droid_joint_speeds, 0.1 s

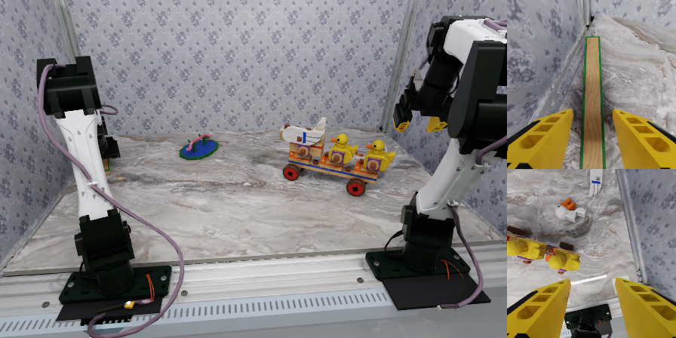R joints -21 68 72 -73 -3 -6, 235 -382 216, 36 -8 -93, -24 -97 -1, 59. L joints 20 121 75 0 1 0, 502 491 34, 66 23 -72, 33 -94 0, 52. Camera -441 78 510, 86 -8 -50, -9 -100 0

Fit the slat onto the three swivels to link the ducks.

[0.00, 0.00, 0.00, 0.00, 0.00, 0.00, 0.36, 0.00, 0.00, 0.00, 0.01, 0.00, 0.00, 0.45]
